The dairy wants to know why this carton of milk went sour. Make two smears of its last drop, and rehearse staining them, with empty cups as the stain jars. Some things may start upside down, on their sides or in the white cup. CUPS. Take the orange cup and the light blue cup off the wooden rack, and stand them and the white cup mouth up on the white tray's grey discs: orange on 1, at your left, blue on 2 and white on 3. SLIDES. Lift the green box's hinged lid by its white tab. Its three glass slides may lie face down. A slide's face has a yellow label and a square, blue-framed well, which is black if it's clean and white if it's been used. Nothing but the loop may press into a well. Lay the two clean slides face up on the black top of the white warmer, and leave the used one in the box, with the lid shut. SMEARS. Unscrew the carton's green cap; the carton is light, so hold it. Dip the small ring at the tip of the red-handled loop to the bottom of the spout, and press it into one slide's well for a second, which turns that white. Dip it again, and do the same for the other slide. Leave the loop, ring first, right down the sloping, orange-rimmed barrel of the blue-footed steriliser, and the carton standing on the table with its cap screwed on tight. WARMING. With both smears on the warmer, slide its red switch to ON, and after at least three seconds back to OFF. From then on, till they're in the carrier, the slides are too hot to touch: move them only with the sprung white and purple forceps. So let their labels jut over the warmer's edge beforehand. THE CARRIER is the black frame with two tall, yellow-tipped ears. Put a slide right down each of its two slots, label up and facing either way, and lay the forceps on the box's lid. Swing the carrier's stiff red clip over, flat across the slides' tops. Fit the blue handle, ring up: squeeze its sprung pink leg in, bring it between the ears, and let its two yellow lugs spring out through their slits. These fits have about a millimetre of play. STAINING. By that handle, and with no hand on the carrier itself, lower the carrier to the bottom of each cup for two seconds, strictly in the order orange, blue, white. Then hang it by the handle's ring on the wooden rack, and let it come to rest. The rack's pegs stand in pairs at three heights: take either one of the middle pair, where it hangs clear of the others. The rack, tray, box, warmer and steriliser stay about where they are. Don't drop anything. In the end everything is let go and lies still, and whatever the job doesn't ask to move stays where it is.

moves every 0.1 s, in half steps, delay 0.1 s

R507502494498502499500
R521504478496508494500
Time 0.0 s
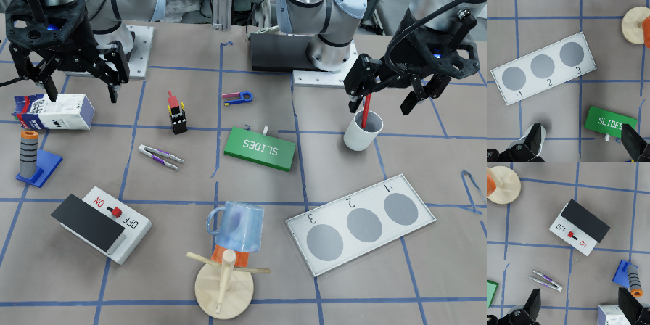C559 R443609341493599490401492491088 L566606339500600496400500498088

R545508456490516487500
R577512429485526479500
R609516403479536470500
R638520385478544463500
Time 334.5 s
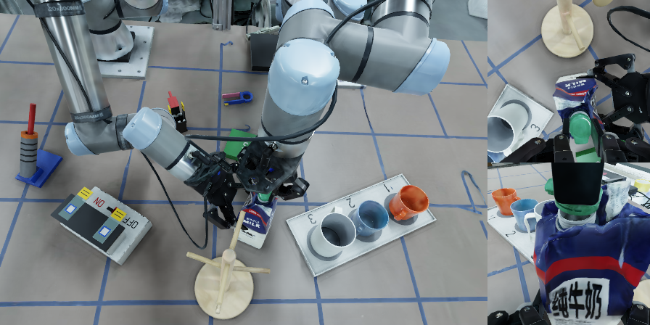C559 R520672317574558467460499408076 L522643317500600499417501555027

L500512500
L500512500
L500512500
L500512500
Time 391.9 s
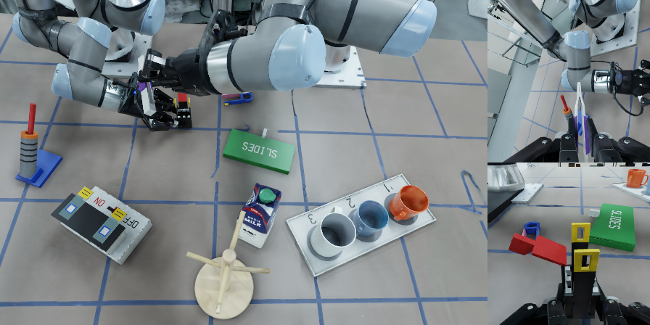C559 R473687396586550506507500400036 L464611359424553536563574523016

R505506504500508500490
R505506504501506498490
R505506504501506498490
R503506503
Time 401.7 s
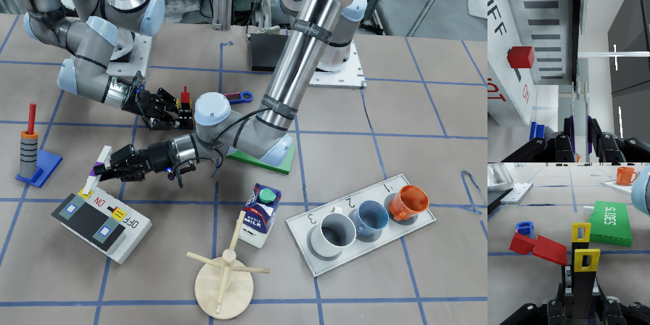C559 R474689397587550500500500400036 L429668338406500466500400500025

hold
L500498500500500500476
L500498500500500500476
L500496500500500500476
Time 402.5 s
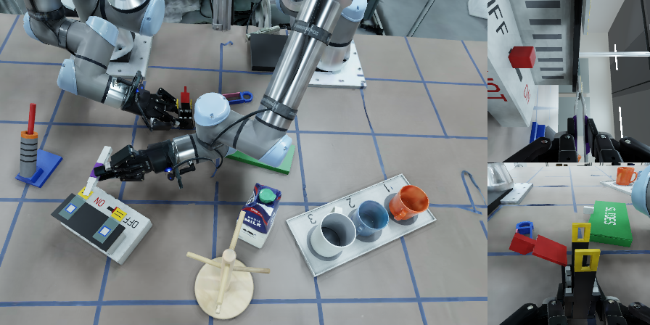C559 R474689397587550500500500400036 L429668338406500466500400500018

hold
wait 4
L500488500
L500476500
L500478500
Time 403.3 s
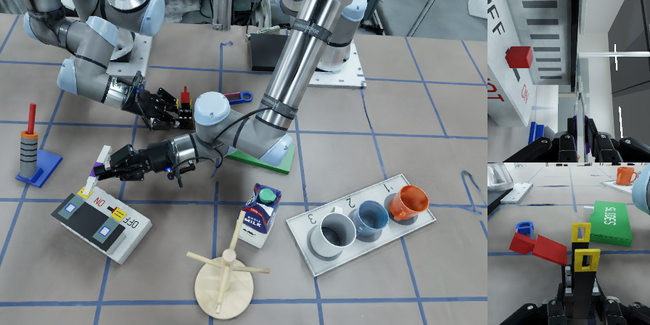C559 R474689397587550500500500400036 L429668338406500466500400500018

L500472500
L500470500
L500476500
L500482500
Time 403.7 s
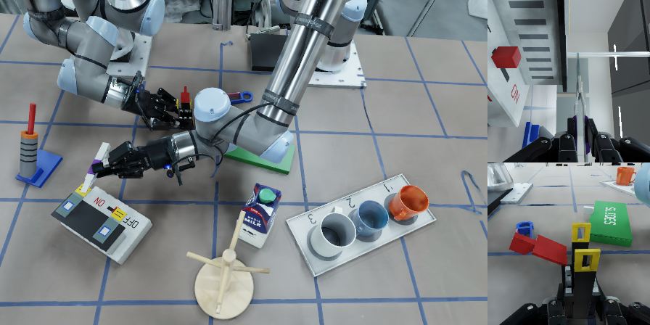C559 R474689397587550500500500400036 L429664338406500466500400500018

L500490500
L500496500
hold
hold
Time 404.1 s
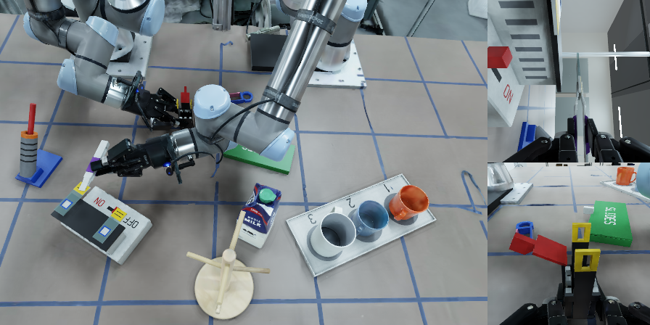C559 R474689397587550500500500400036 L429662338406500466500400500018

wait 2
L499498504
L499486513503508503490
L498466527507516505490
L497444546512526507490
L502420565518538509490
L507402587523548511490
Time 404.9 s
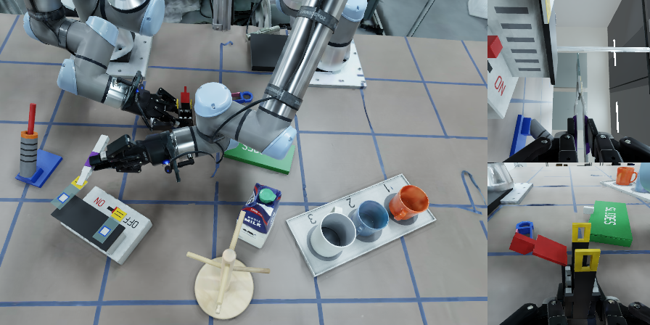C559 R474689397587550500500500400036 L428659341404499471502400497018

L516386605528558511490
L531376622533564509490
L547372637535570503490
L564372648536574497490
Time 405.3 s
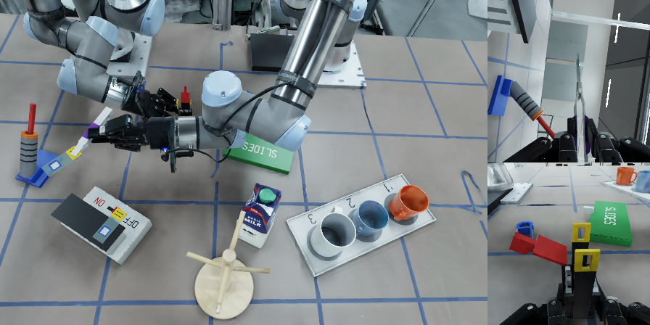C559 R474689397587550500500500400036 L429646353400496493505401486018

L580376656536578491490
L596382659536578484490
L610392657534576479490
L619404650529572475490
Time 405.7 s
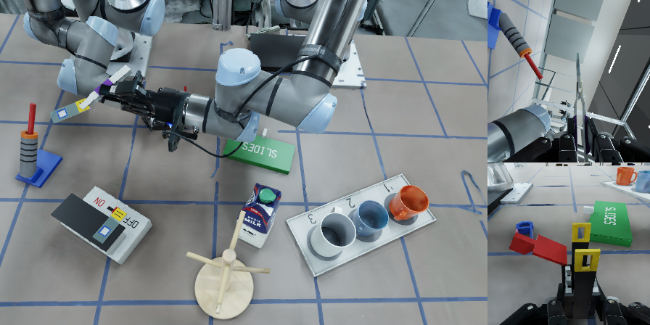C559 R474689397587550500500500400036 L438631372403497524495405471018

L624418639526566472490
L621432623523558470490
L611444604518550471490
L594458582514540475490
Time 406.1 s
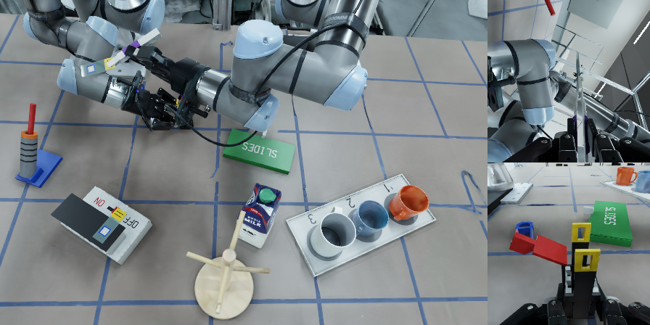C559 R474689397587550500500500400036 L453619390415504553473411464018

L573472559510528480490
L548482536507518488490
L529490520503510493490
L515494510501506496490
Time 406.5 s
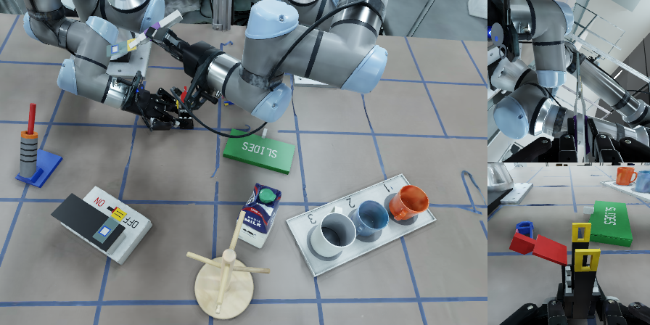C559 R474689397587550500500500400036 L461616397422507562463414464018

L507498505
L504498501
hold
L503500503501502498490
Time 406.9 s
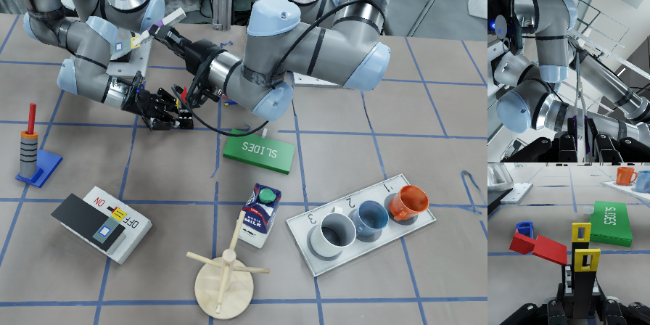C559 R474689397587550500500500400036 L462616398423508564462415464018

L505504510502506494490
L506508522503514488490
L509514536504522478490
L513520548504530469490
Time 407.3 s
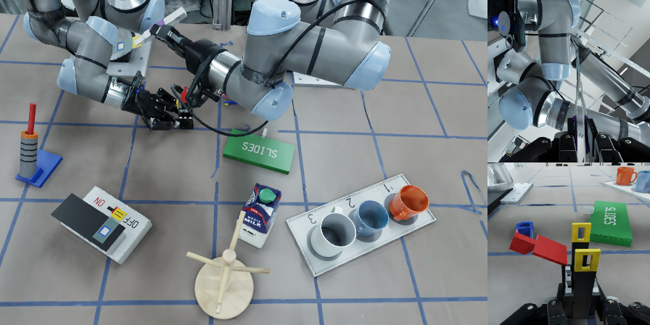C559 R474689397587550500500500400036 L463616399425509566459416465018

L519530555504538458490
L525538557502542447490
L531548553497544437490
L536558544490542427490
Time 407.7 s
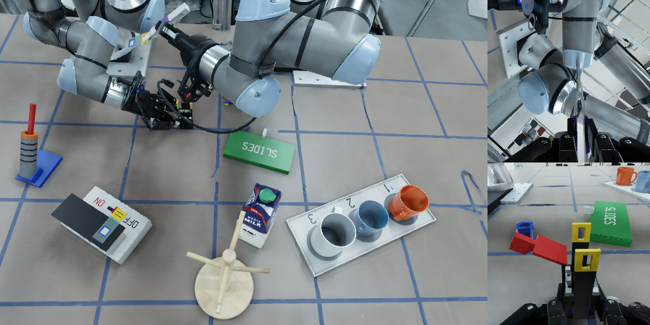C559 R474689397587550500500500400036 L466619406440521578438426472018

L539566531484538421490
L541570516476532415490
L541570499469526415490
L538568481463518414490
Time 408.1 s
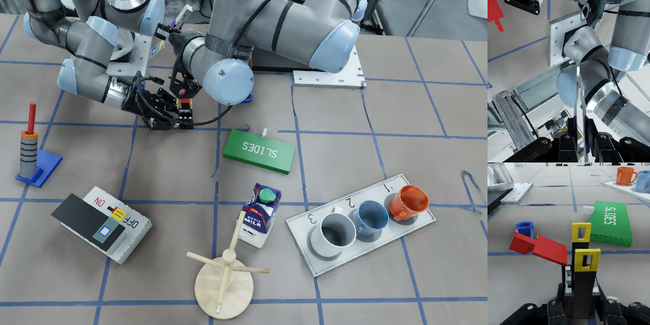C559 R474689397587550500500500400036 L470626410461540583417446487018

L533562466459510419490
L527556455457504425490
L518546449456498433490
L512538447457496444490
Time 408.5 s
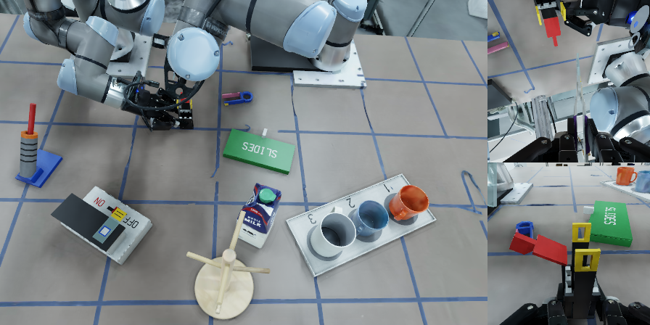C559 R474689397587550500500500400036 L475633407484562577403477499018

L508528454464494456490
L504520463471494469490
L501512475482496480490
L499508487489498489490
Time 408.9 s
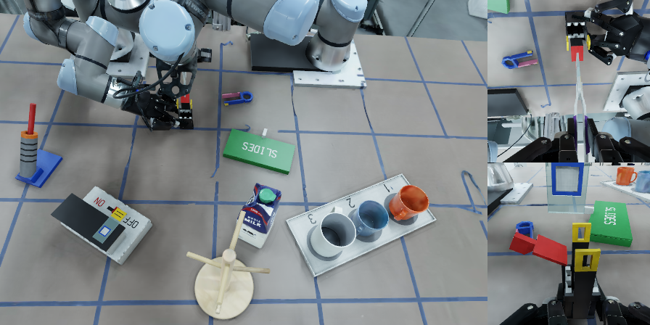C559 R474689397587550500500500400036 L476637401497575566400497499018

L498506493496498494490
L499504497
L498504499
hold
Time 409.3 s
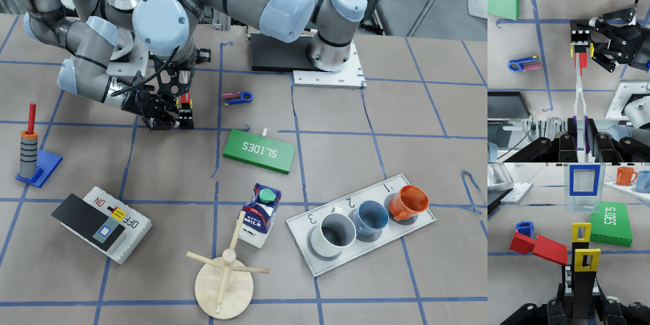C559 R474689397587550500500500400036 L476637400499578563400500498018

hold
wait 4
L498512499
L499522497500502500490
L498532495
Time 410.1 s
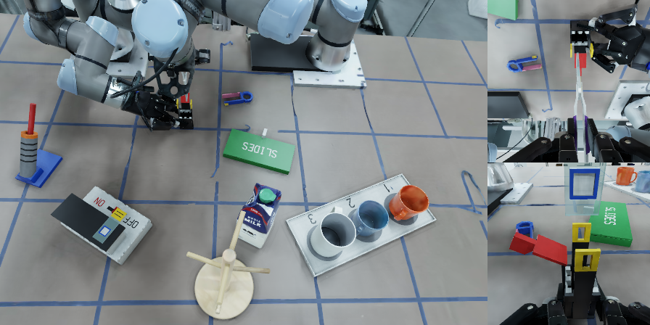C559 R474689397587550500500500400036 L476638400499577563400500497018

L500530496
L501532498
L501532498
L502532501
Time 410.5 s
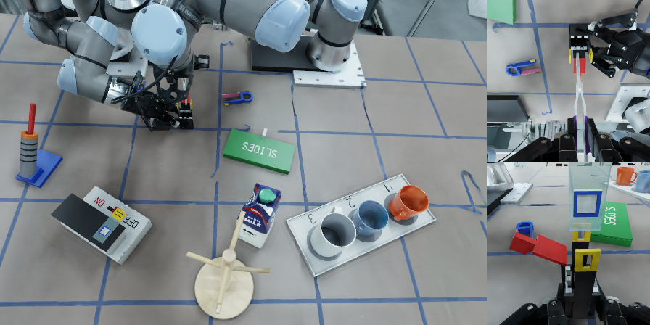C559 R474689397587550500500500400036 L475641399499577563400500498018

L502530501
L502530501
L502526501
L502524501
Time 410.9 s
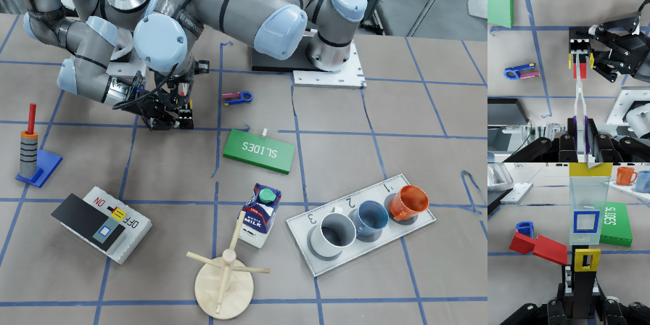C559 R474689397587550500500500400036 L475645399499577563400500498018

L502522501
L502520501
L502520501
L502516501
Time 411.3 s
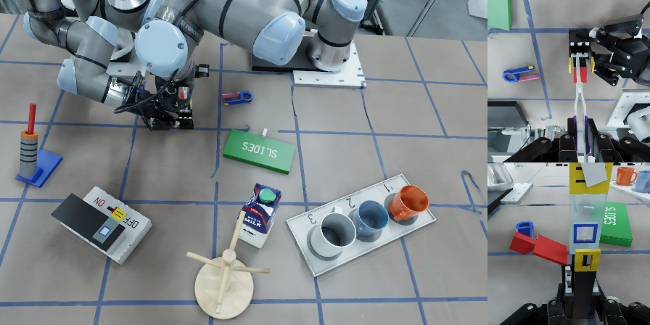C559 R474689397587550500500500400036 L475647399499577563400500498018

L502514501
L502512501
L502512501
L502512501
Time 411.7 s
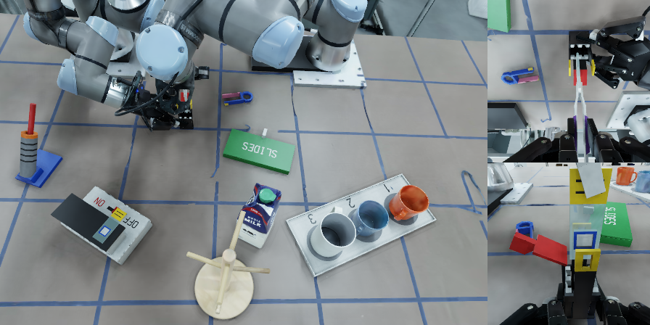C559 R474689397587550500500500400036 L475649399499577563400500498018

L502512501
L502512501
L502510501
L502510501
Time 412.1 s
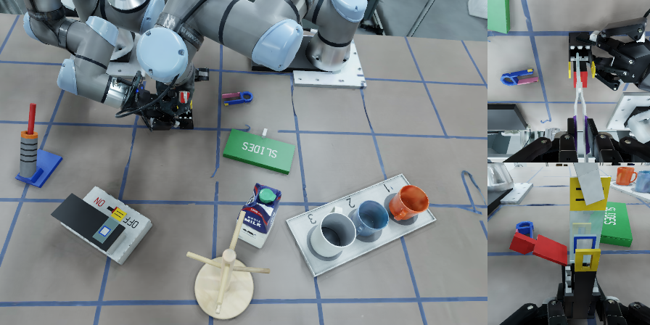C559 R474689397587550500500500400036 L475650399499577563400500498018

L502510501
L502510501
L502510501
L502510501
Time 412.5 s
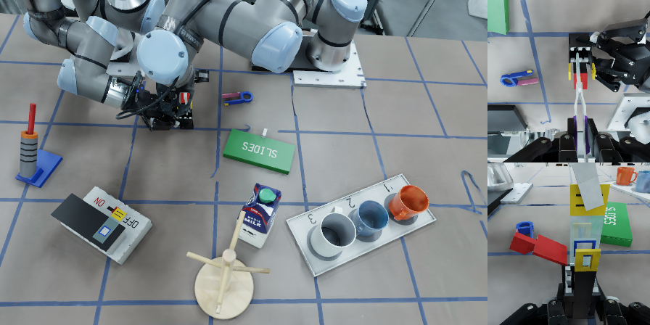C559 R474689397587550500500500400036 L475651399499577563400500498018

L502510501
L502510501
L502508501
L502506501
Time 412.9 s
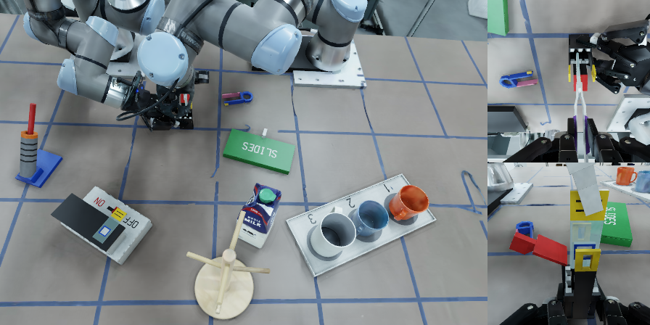C559 R474689397587550500500500400036 L475652399499577563400500498018

L504504501
L504502501
L502502501
hold
hold
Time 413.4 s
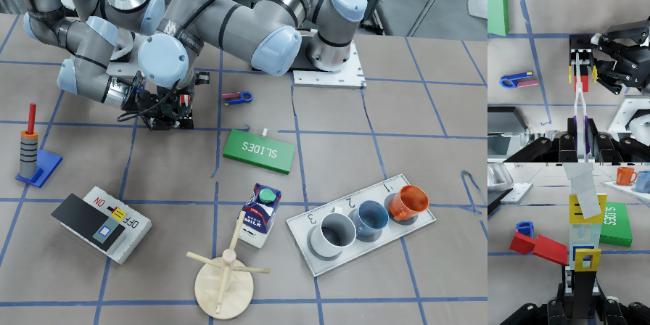C559 R474689397587550500500500400036 L476652399499577563400501498018

hold
L500510500502500501490
L500520500
L500528500
L500526500
L500528500
L500528500
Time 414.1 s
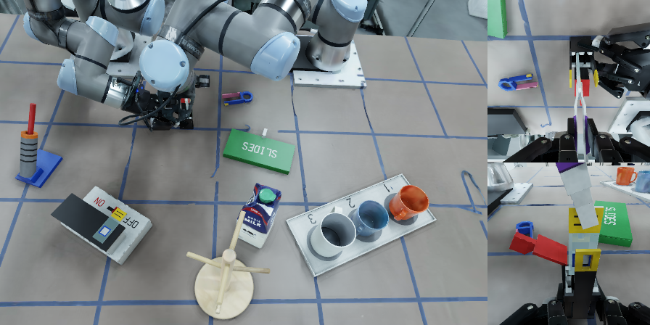C559 R474689397587550500500500400036 L476656399499577564400500499018

L500528500
L498526499
L498524499
L498522499
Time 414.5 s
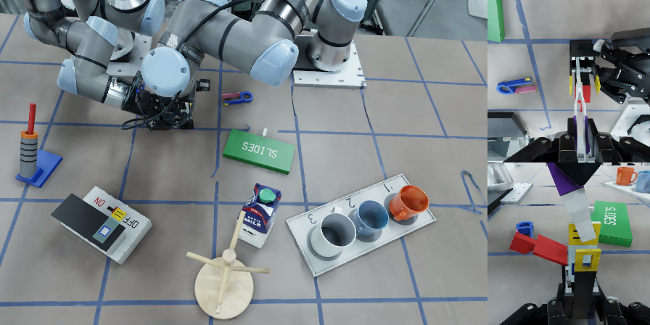C559 R474689397587550500500500400036 L476658399499577564400500499018

L500520500
L500518500
L500518500
L500516500
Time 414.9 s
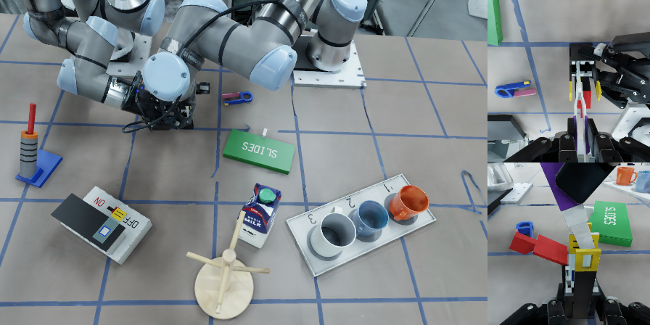C559 R474689397587550500500500400036 L476661399499577564400500498018

L500512500
L500510500
L500510500
L498510499
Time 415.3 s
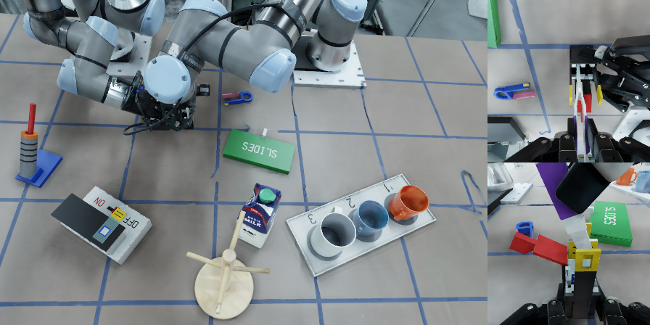C559 R474689397587550500500500400036 L476663399499577564400500498018

L498510499
L498510499
L500508500
L500508500
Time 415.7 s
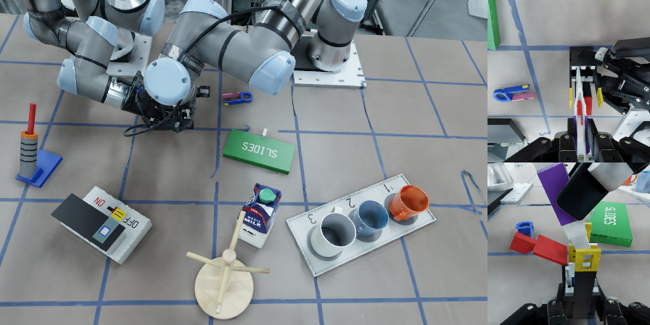C559 R474689397587550500500500400036 L476664399499577564400500498018

L500508500
L500508500
L500508500
L500508500
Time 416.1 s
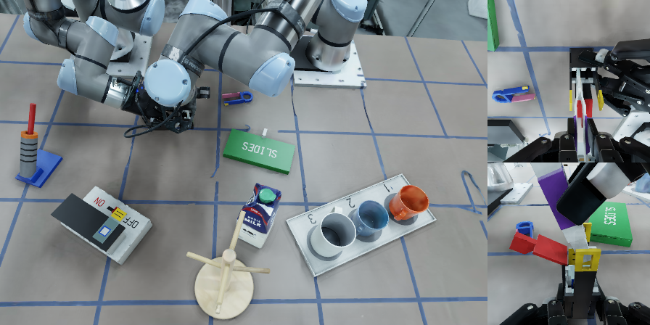C559 R474689397587550500500500400036 L476664399499577564400500498018

L498508499
L498508499
L498506499
L500504500
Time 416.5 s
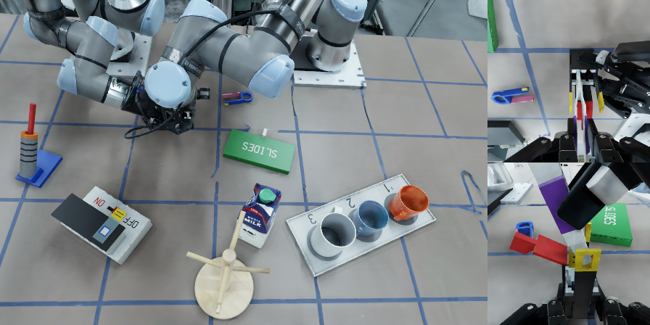C559 R474689397587550500500500400036 L476665399499577564400500498018

hold
hold
hold
L500500500502500501514
hold
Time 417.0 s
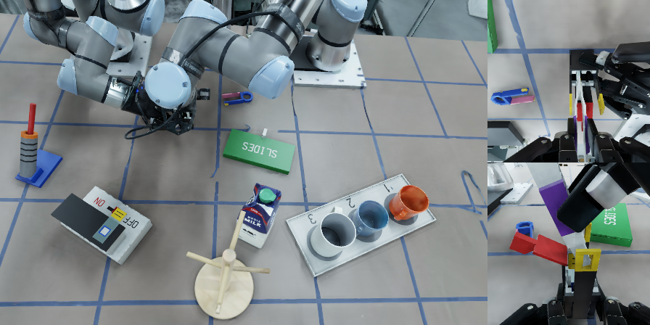C559 R474689397587550500500500400036 L476666399499577564400500498018

hold
hold
hold
L499498497500500500488
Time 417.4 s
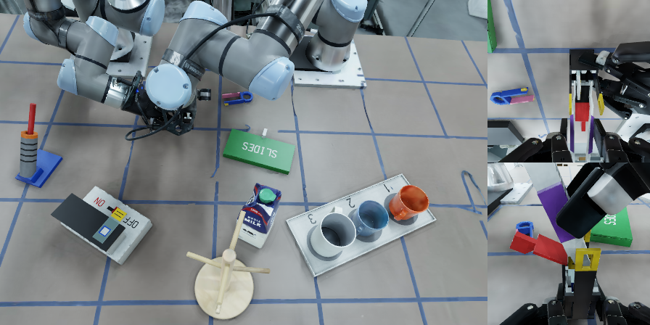C559 R474689397587550500500500400036 L476666400499576565400500498032

L499498497500500500488
L499500497500500500488
hold
L500500500500500500495
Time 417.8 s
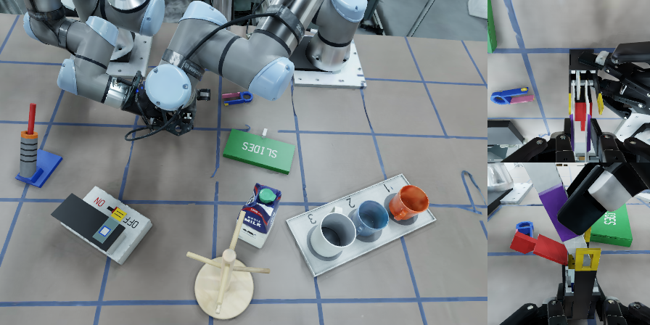C559 R474689397587550500500500400036 L476666399499576565400500498022

hold
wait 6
L500488500
L500476500
L500476500
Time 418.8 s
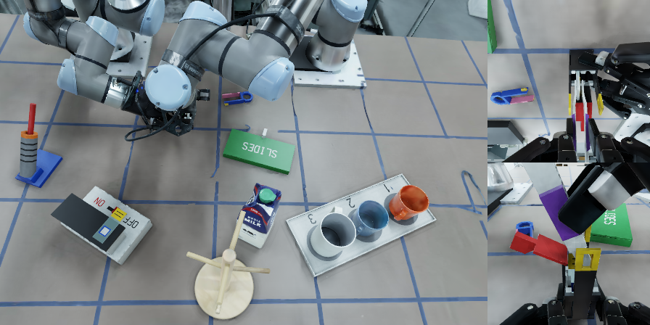C559 R474689397587550500500500400036 L476666399499576565400500498020

L500470500
L500466500
L500472500
L499480497
